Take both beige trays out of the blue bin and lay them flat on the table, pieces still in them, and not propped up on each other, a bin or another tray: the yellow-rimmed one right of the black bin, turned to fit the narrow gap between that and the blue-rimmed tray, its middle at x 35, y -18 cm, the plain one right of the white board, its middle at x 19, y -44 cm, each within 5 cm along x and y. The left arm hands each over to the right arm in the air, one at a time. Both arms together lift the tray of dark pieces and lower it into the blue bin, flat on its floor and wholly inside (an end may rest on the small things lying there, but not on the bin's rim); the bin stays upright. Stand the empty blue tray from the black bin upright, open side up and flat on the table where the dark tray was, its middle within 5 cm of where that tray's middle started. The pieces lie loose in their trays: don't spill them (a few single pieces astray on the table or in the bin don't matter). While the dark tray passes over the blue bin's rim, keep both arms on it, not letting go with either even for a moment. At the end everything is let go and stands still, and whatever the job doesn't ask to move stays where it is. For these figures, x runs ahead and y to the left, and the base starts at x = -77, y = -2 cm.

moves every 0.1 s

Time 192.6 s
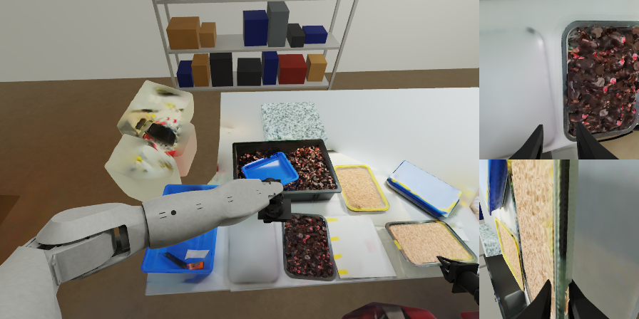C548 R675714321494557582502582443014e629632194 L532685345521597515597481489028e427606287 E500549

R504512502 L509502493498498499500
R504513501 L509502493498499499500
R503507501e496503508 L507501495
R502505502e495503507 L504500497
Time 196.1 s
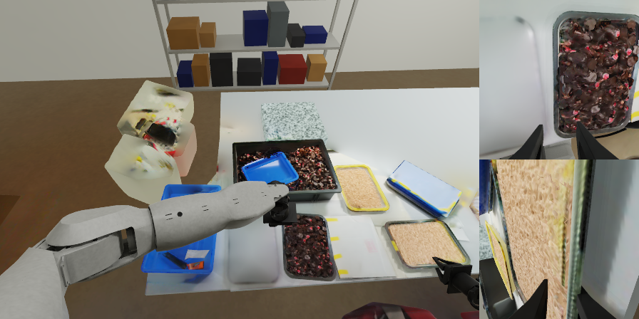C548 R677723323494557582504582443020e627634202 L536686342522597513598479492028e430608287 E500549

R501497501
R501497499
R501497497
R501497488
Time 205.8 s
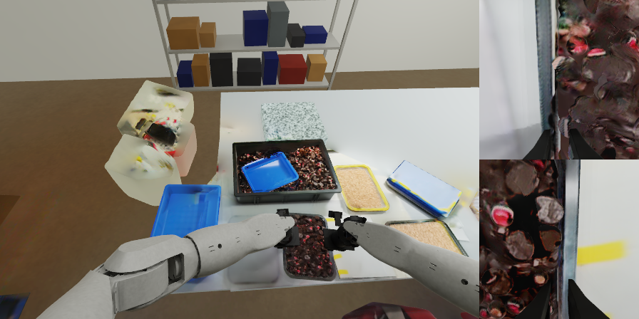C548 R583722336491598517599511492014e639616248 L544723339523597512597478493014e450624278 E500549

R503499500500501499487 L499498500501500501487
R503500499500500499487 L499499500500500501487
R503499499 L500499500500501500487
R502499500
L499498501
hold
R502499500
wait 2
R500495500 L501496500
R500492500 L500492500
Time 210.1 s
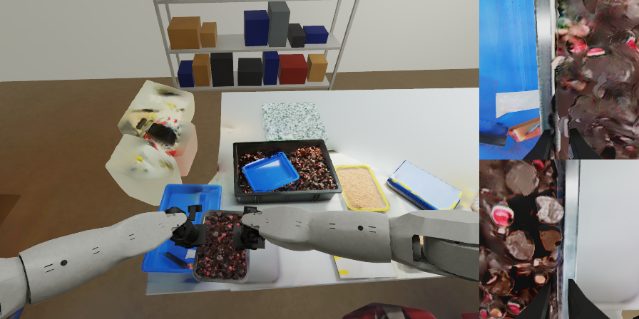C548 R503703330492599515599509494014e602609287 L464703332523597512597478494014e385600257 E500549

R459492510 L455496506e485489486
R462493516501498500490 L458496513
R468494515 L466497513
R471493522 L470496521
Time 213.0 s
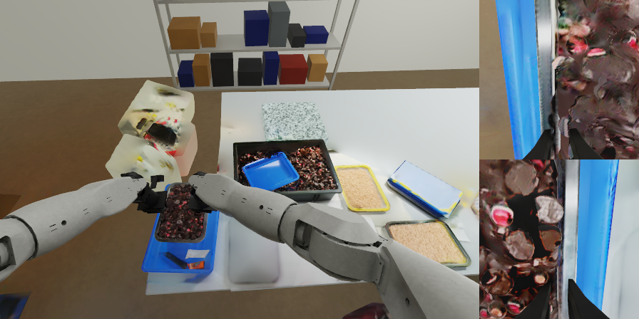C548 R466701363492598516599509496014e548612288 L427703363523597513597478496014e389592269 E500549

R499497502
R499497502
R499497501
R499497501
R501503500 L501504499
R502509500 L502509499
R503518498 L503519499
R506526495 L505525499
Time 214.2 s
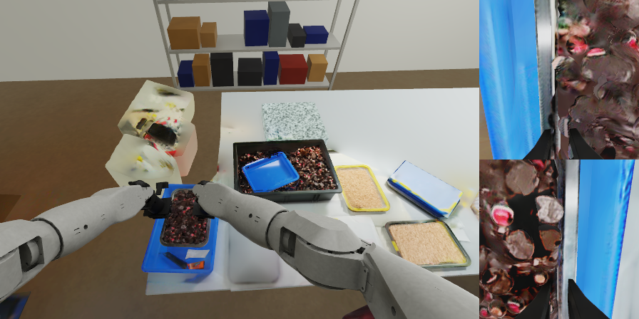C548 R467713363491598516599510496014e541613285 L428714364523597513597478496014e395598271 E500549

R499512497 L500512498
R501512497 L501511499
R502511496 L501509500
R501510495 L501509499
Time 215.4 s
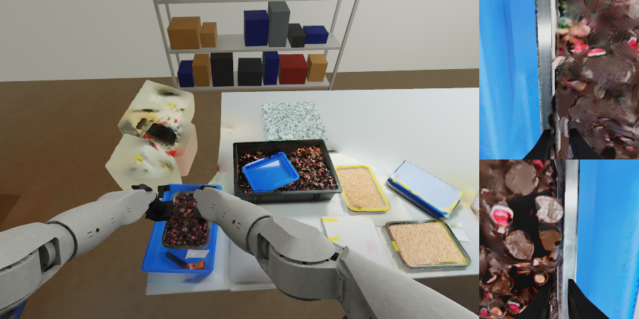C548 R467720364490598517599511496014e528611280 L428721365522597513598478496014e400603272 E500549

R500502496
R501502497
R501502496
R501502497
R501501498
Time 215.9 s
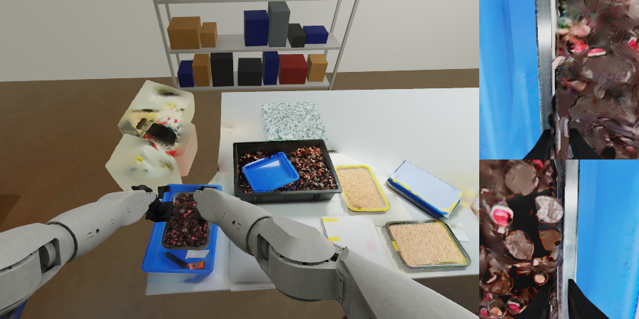C548 R467721363490598516599511496014e528611280 L428722364522597513598478496014e400603272 E500549

hold
L500498501
L500498501
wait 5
R500499500500500500506 L500499500500501500505
hold
hold
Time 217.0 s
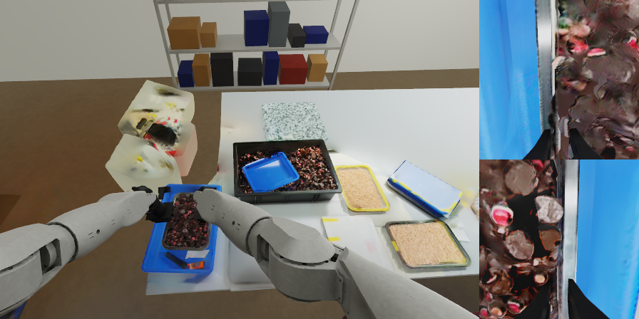C548 R467721363491598516599510495014e528611280 L428722364523597513597478496014e401603272 E500549

hold
hold
R500498500500500500514 L500499499500500501514
R500498500500500500509 L500499499500500501508
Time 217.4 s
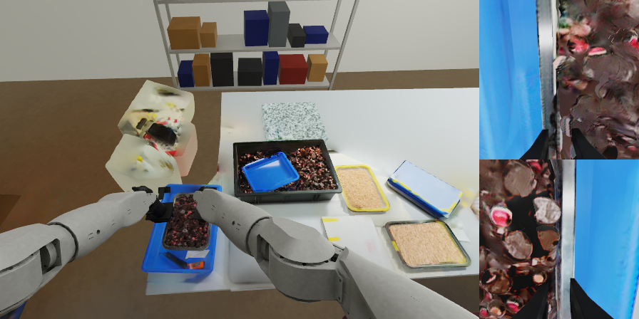C548 R467721363491598517599509495020e528611280 L428722364521597513598479495020e401603272 E500549

L501498500
L502497501
R498500498 L501498500
L501498500
R499496498 L501497500
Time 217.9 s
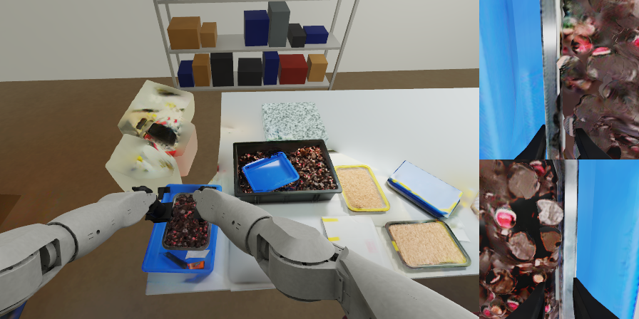C548 R467720363492598517599509496023e530611281 L427722364521597513598480495022e400603272 E500549

R500493498 L500495500
R504482498 L499486500
R505472496 L499477500
R512462499e556507513 L497466499
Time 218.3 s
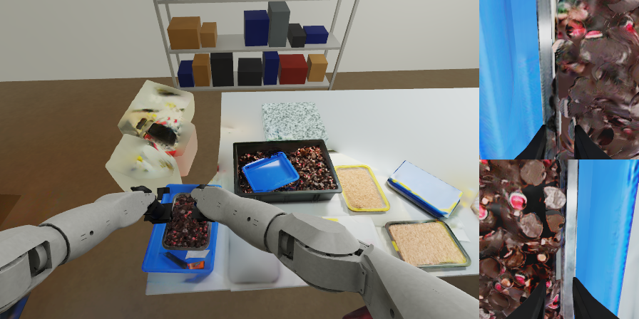C548 R467713361492598516600508496023e543613285 L428718361521597511598480495022e396601270 E500549

R515457503e552504511 L495457501
R524459510 L493453495
R532465515 L490455487
R539466521 L488458479
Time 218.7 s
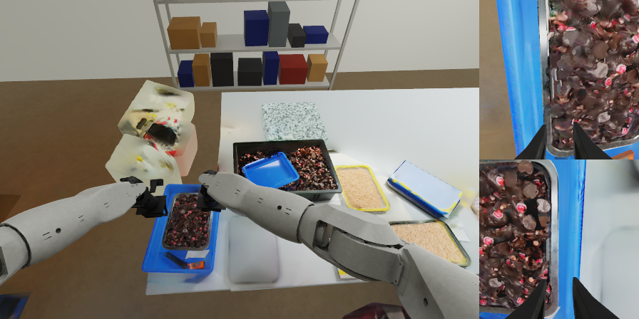C548 R475698364491598517599510496023e560613289 L426702358521597512598479495022e385592264 E500549

R545466527501500500500 L485459475
R542475524503499501500 L489470481
R539485520505498501500 L493480490
R533490515505496501500 L496487495e492485497
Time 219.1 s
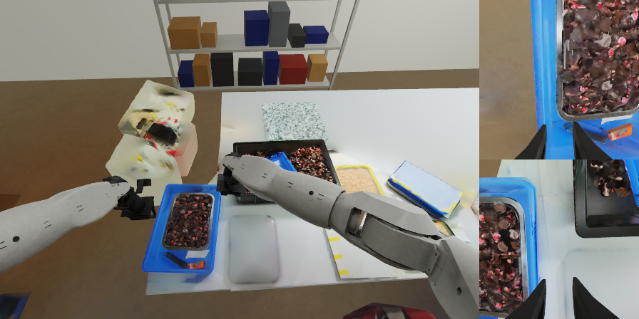C548 R490689374490597521599511497023e574610293 L420693351520597513598481496022e377586256 E500549

R534494514505496500500 L504491497e496488501
R535495514506496501500 L503491504
R536496513507495501500 L502492507
R540494516507495501505 L502496504
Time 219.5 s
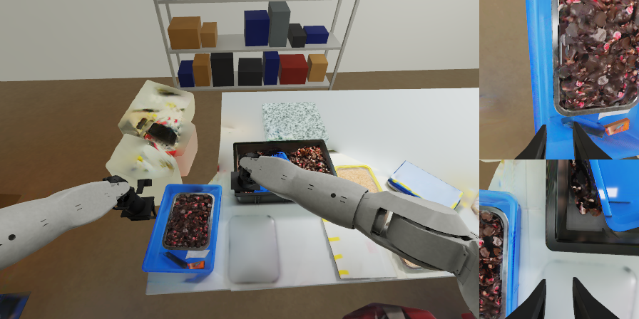C548 R503687378485595529599514507024e588608292 L421691350520597511598480495022e376583257 E500549

R541495517507496500505 L503497502
R539495516506496500500 L502497502
R538495515506496501500 L501497501
R536494515507495501500 L501498501
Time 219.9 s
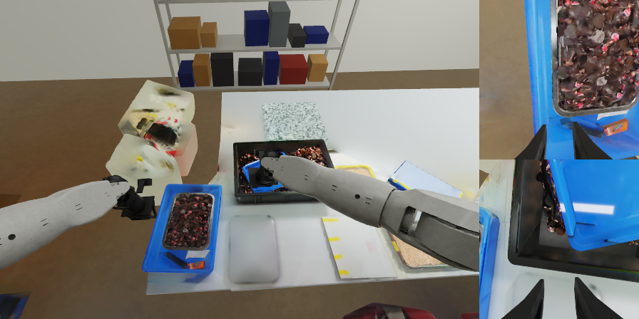C548 R516686384482592535598514513026e599606291 L421691350520597512598480495022e376583257 E500549

R538494515507495501500
R538494515507496501500
R539494516507496501500
R538495516506496500500
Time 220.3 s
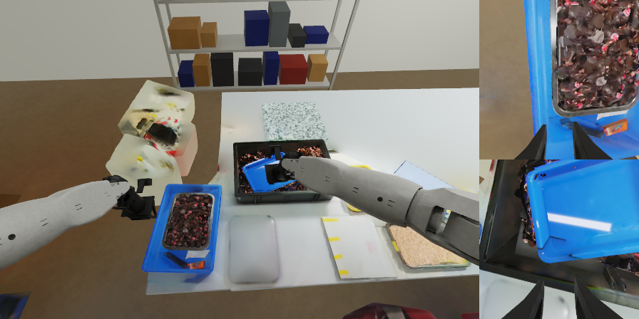C548 R531685390477587543596514523026e611602289 L421691350520597512598480495022e376583257 E500549

R537495515506496500505
R536493516507496501505
R538494516507496501500
R537495515506497501500e517496491
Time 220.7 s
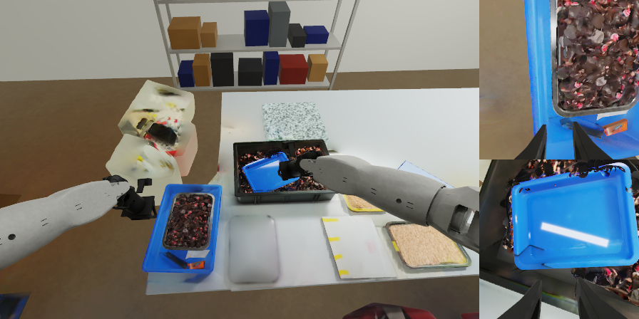C548 R543682395471582549594513532030e619598287 L421691350520597512598480495022e376583257 E500549

R532495513505497500500e513499492
R524497509504498501500
R518500505503498501500
R515502503
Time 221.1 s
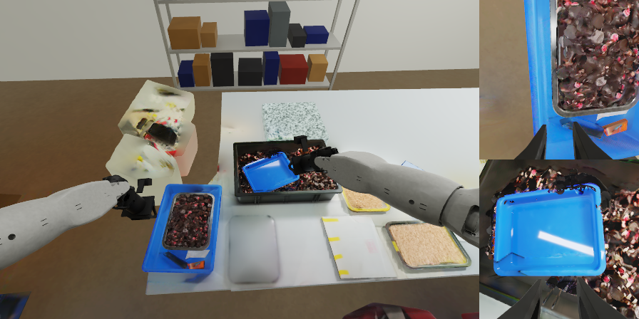C548 R553680400469578554593513536030e623597285 L421691350520597512598480495022e376583257 E500549

R511501502501499500500
R508499503502499500500
R508499502
R508499502501499500500
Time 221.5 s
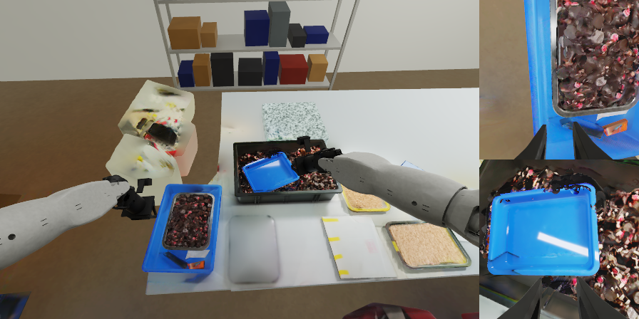C548 R555680401467577554592512537030e624597285 L421691350520597512598480495022e376583257 E500549

R508500503
R508500503501499500500
R508499503
R505498502
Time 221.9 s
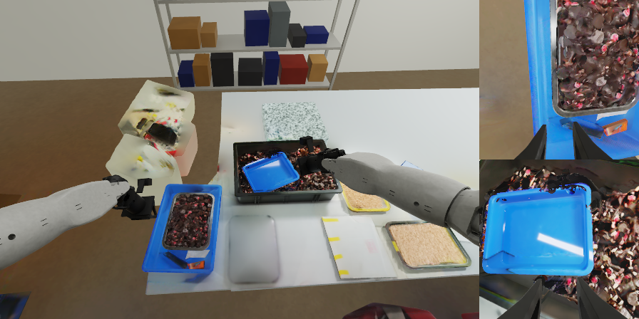C548 R558681401467577555592512538030e625597284 L421691350520597512598480495022e376583257 E500549

R503498502
R501498501
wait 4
R500505505
R501511511
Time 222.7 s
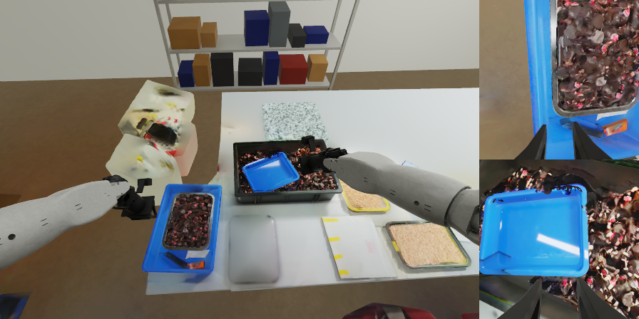C548 R560682403467577555592512538030e623597285 L421691350520597512598480495022e376583257 E500549

R504519518501500500500
R498524522
R496524521
R496524521
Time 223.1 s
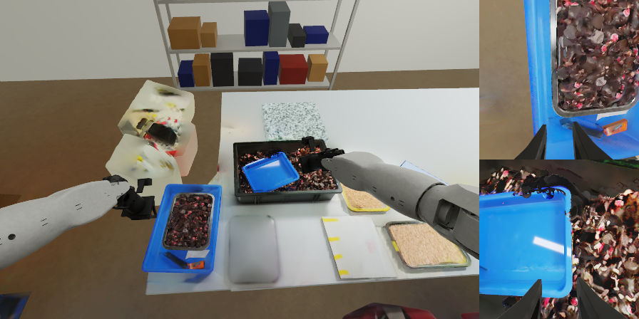C548 R563691412467576556592512538030e611600290 L421691350520597512598480495022e376583257 E500549

R497524520
R495517513
R493515513
R493517514
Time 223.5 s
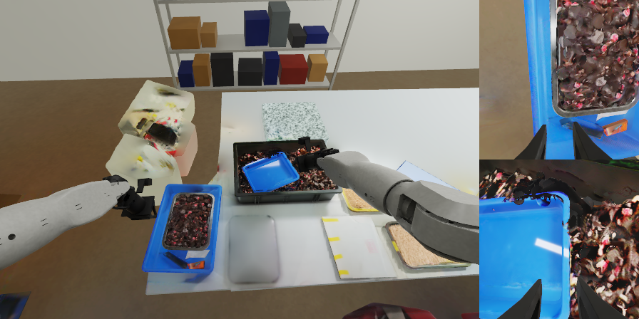C548 R562697419466576556591512539030e595604294 L421691350520597512598480495022e376583257 E500549

R498520516e411517510
R490518513501500501500e431522508
R488519506e454521506
R490523497497500502500e475518503 L497505499
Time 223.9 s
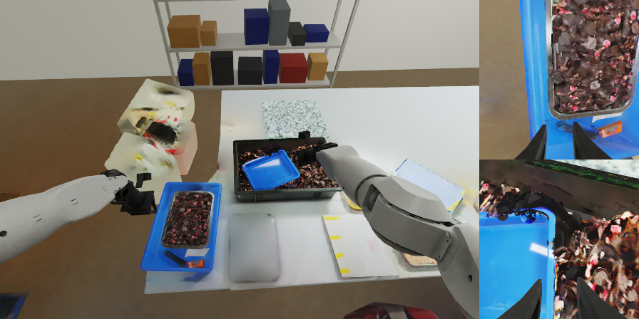C549 R561701425466574558592511539030e577610298 L422691353521597513598479495022e374587258 E500549

R491521498 L499503497
R497515504 L501500498
R497514504
R498510505 L499498502
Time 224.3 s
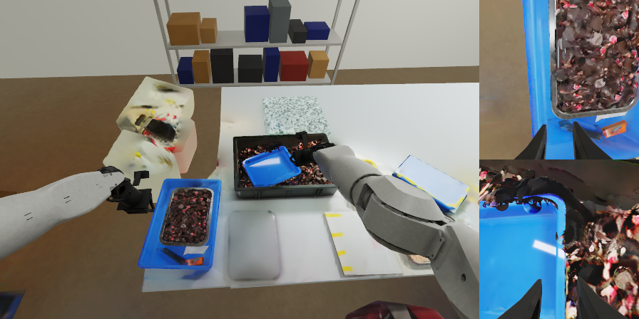C548 R556697426466575556591513539030e571605299 L419683353521597512598480495022e370581257 E500549

R498508505 L500498500
R497508505 L500498499
R497509504 L500498499
R497508503 L500498501
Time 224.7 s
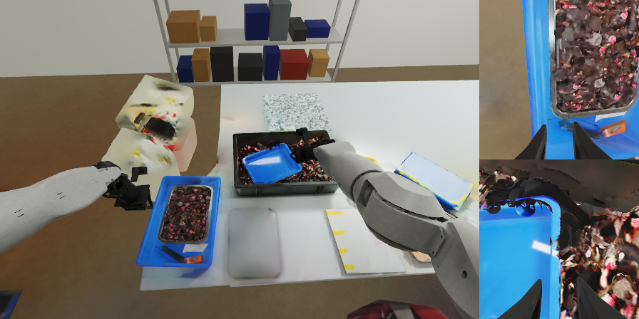C549 R557694431466575557591512539030e572604303 L419677356521597513598479496022e369579259 E500549

R497506501
R498503500
R498501500 L501497499
L500497500
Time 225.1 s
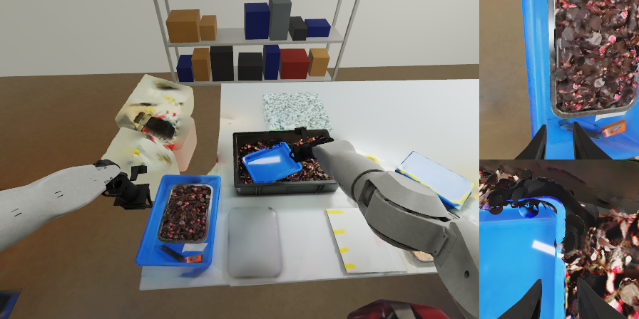C549 R555693432465575556591512540030e573603304 L419675356521597512598479496022e369578258 E500549

R502503499e494499500
R500503500e492499501
hold
R496500501
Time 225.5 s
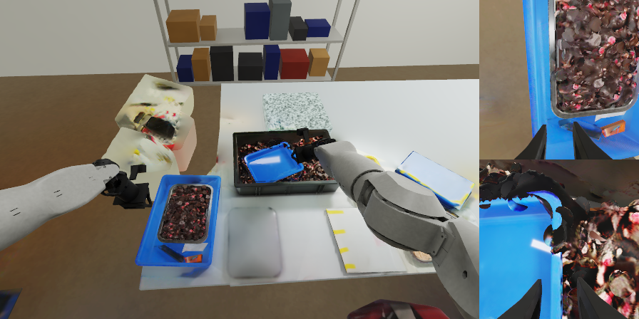C549 R557694431467576556592512538030e572603304 L419675356521597513598480496022e369578258 E500549

R498500500
hold
hold
hold
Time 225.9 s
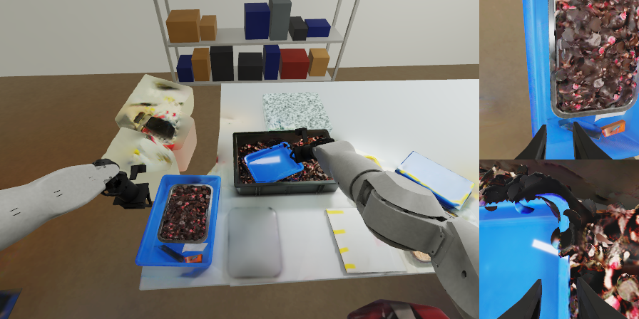C549 R556694431466576556591512539030e571603304 L419675356521597513598480496022e369578258 E500549

hold
hold
hold
hold
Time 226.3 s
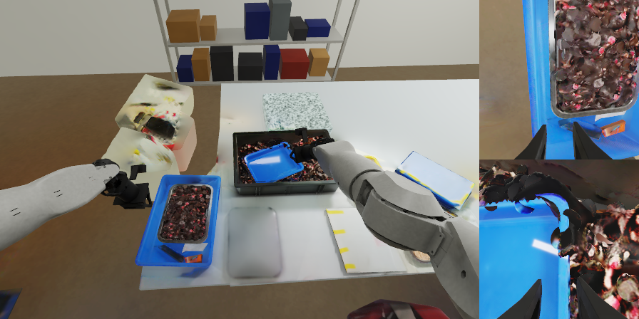C549 R556694431466576556591512539030e573603303 L419675356521597513598480496022e369578258 E500549

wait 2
R501499499
R502496496
R507492492
R517490488
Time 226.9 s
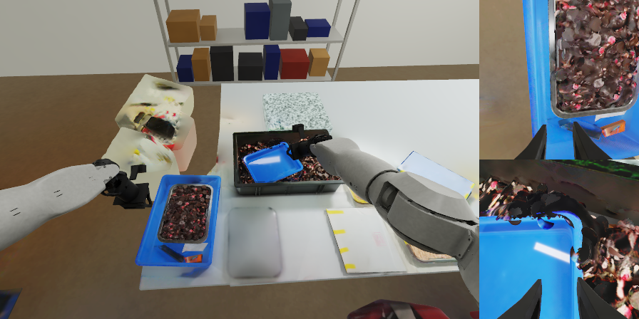C549 R552688431465574557591512541030e586603302 L419675356521597513598480496022e369578258 E500549

R520490483
R517485480
R513487484
R508481481
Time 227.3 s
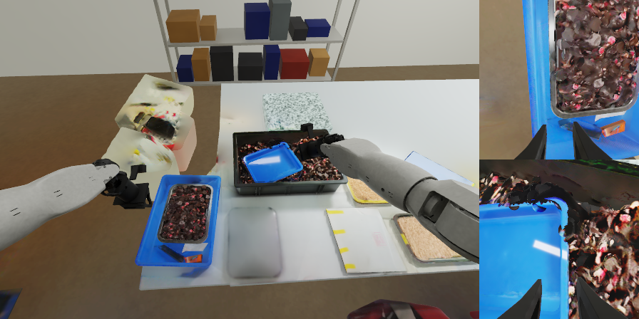C549 R559682425466575557591511539030e605603296 L419675356521597513598480496022e369578258 E500549

R504485484
R502478475
R508473473
R504467467499500499500
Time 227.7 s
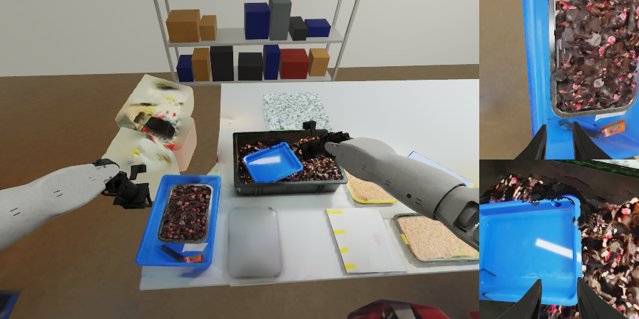C549 R557671416466575556591512539030e618602290 L419675356521597513598480496022e369578258 E500549

R507476477e527501480
R505486484e516503486
R502500490
R502507492
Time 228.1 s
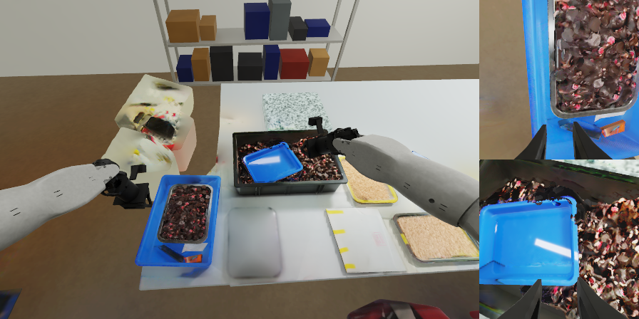C549 R559664411467575557592512538030e625601285 L419675356521597513598480496022e369578258 E500549

R501506496
R501503498
R501502499
R502502499
R502502499
R501502499
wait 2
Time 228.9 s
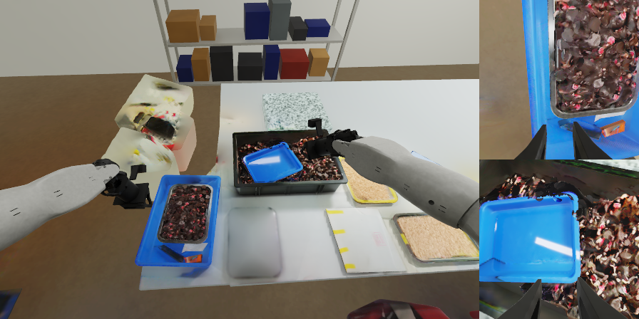C549 R559665411467575557592512538030e624602285 L419675356521597513598480496022e369578258 E500549

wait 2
R500506504
R499513508
R498522515
R496528519499499501500
R495525518
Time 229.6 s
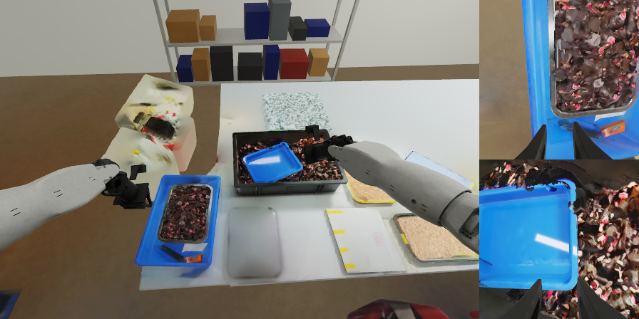C549 R560677414467577554592513538030e617604288 L419675356521597513598480496022e369578258 E500549

R495521521
R496523523
R494522521
R491520517499499500500
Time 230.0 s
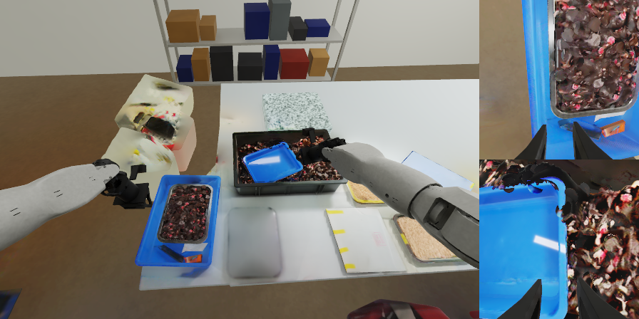C549 R560687421466577554591513538030e605606294 L419675356521597513598480496022e369578258 E500549

R492515515
R491509515
R493504510
R494504507
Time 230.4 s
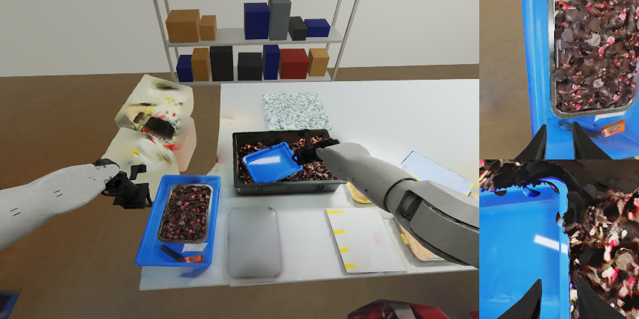C549 R557692425466577553591514539030e593606299 L419675356521597513598480496022e369578258 E500549

R495506506
R498505508
R495503507
R493501506
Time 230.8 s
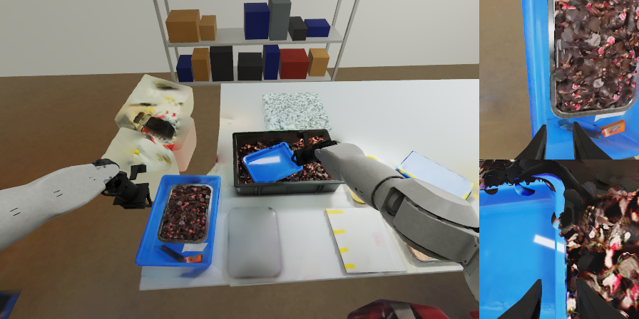C549 R557695427466577553591514538030e585606300 L419675356521597513598480496022e369578258 E500549

R493502506
R495503506
R496502504
R496500502
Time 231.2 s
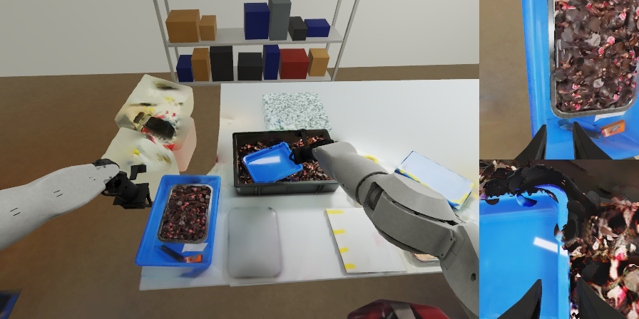C549 R555695430466577554591514539030e576605303 L419675356521597513598480496022e369578258 E500549

R497499502
R502500501
R503500501e501501500
R502500501
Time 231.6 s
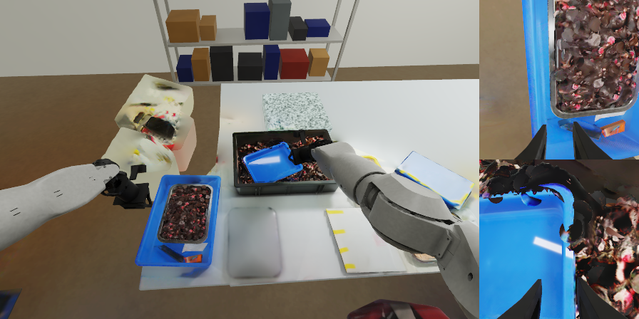C549 R554695429466577554591513540030e575604303 L419675356521597513598480496022e369578258 E500549

hold
R499499501
hold
hold
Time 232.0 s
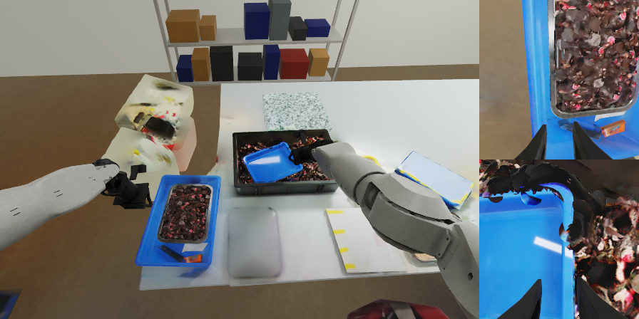C549 R555695429465577554591513540030e575604303 L419675356521597513598480496022e369578258 E500549

hold
hold
R501497498e527503495
R502495496e537503493
R507491492e548503490
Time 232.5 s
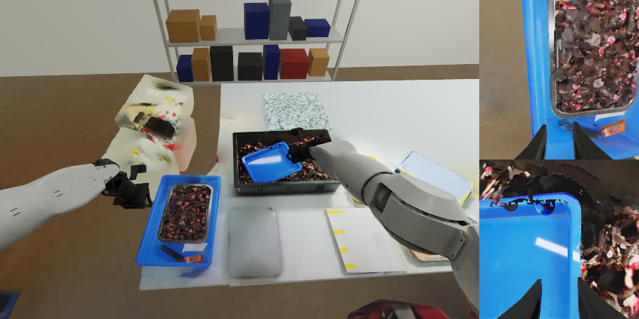C549 R552692429465576554591513541030e583604302 L419675356521597513598480496022e369578258 E500549

R513487489
R514488485
R514483482
R509485486
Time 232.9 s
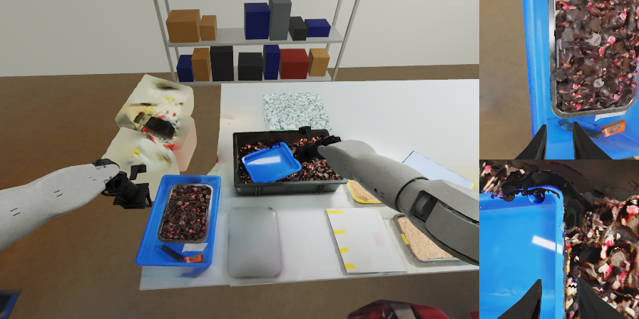C549 R558686424466577555591512539030e601604297 L419675356521597513598480496022e369578258 E500549

R505479482
R503484485
R501475477
R506470474
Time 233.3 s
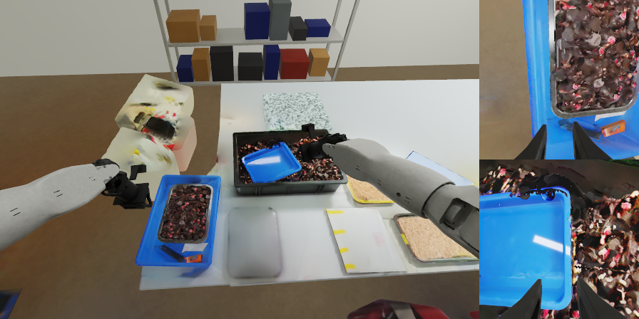C549 R558677417466577554591512539030e614603291 L419675356521597513598480496022e369578258 E500549

R501464469e540500474
R505474477e528501480
R502488482
R502500489
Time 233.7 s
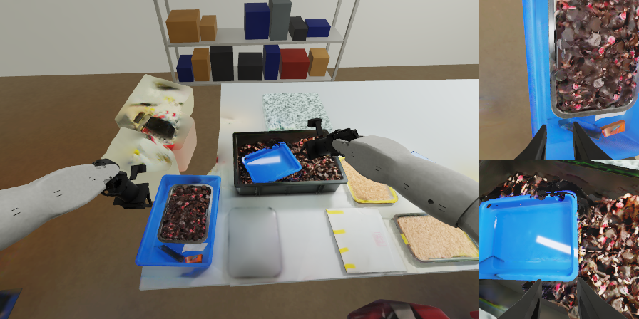C549 R559666410466576555591512539030e625602285 L419675356521597513598480496022e369578258 E500549

R499502494
R498501498
hold
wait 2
R499507504
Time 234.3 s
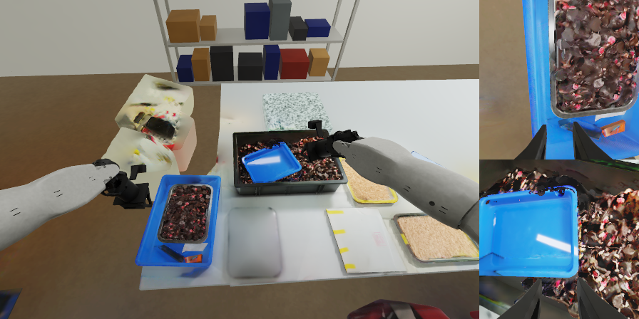C549 R559666409466577555591513539031e624602285 L419675356521597513598480496022e369578258 E500549

R498513508
R494521516
R494528520
R493524519
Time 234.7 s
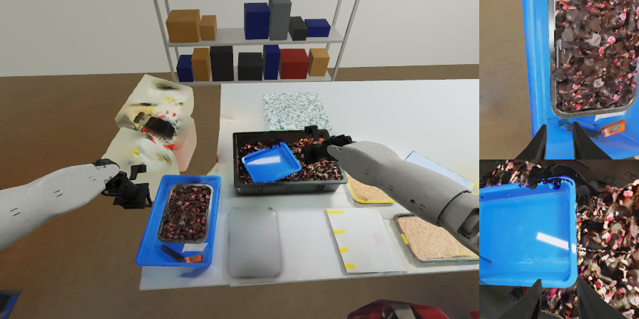C549 R559676413466578553591514539031e618604288 L419675356521597513598480496022e369578258 E500549

R491520521502500501500
R493523523
R492523521
R490520517
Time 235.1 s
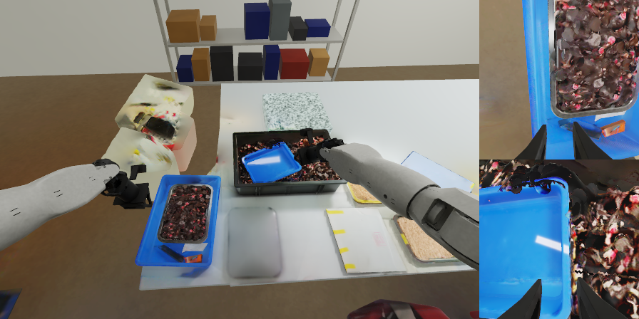C549 R557687421466577554591514538031e604606294 L419675356521597513598480496022e369578258 E500549

R490515515
R491511514
R493506510
R494505507
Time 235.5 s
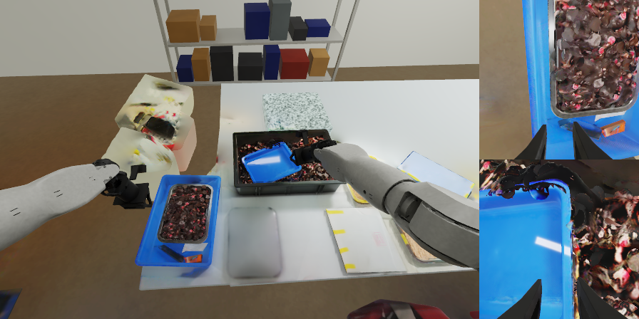C549 R554692425465576554591514538031e592607298 L419675356521597513598480496022e369578258 E500549

R495506506
R497505507
R495505506
R493503505
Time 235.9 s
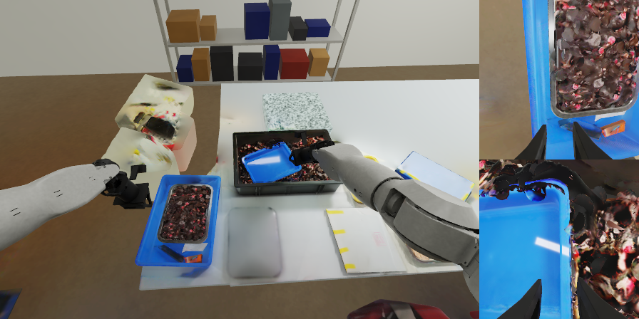C549 R554694427466576555591514538031e585606300 L419675356521597513598480496022e369578258 E500549

R493503505
R495504505
R496502505
R495499503
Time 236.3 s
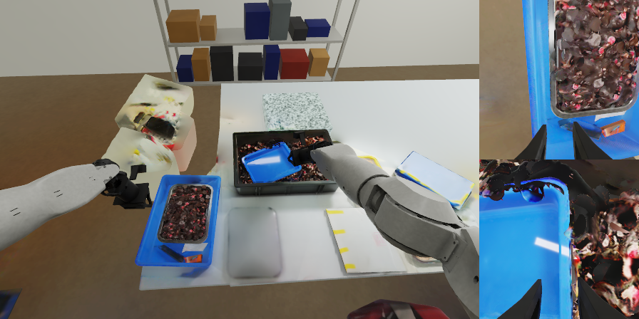C549 R553696428466577555592514538031e577606302 L419675356521597513598480496022e369578258 E500549

R497498502
R498498501
hold
R502499501
